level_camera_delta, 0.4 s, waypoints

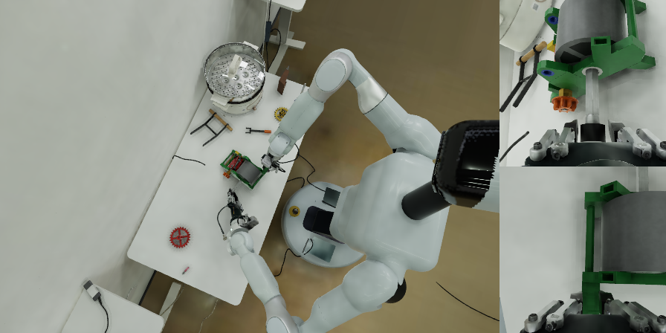R 78 1290 286, -17 97 -19, -78 -1 63, 20. L -91 1287 175, -18 56 81, 52 75 -41, 36. Camera 1336, 0 97 23, 100 0 0

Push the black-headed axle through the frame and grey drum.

R500500500501500501480 L493502494499498501503
